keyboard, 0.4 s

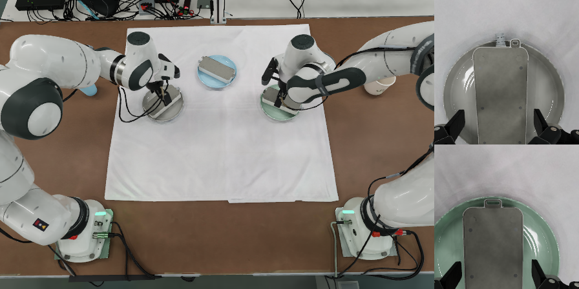R 271 997 599, 1 100 2, 45 -2 89, 88. L -259 979 591, -2 100 -2, 69 0 -72, 89. Camera 1033, -1 93 36, 100 1 0

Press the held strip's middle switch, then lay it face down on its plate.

R> r35 L> f5
